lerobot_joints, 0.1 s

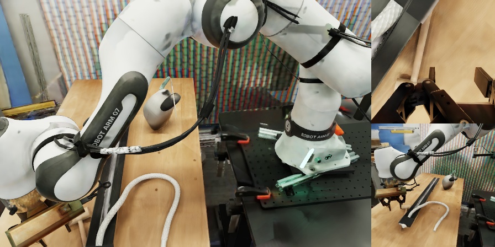R joints 4 56 20 -78 -21 129 82, 689 240 69, -2 0 -100, 79 61 -1, 52. Camera 383 576 707, -3 -76 -65, -100 4 0
{"j1.pos": 4.0, "j2.pos": 55.5, "j3.pos": 20.2, "j4.pos": -77.6, "j5.pos": -20.6, "j6.pos": 129.2, "j7.pos": 82.1, "grip.pos": 62}

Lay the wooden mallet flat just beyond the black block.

{"j1.pos": 0.9, "j2.pos": 54.6, "j3.pos": 22.5, "j4.pos": -80.6, "j5.pos": -24.2, "j6.pos": 131.0, "j7.pos": 67.6, "grip.pos": 62}
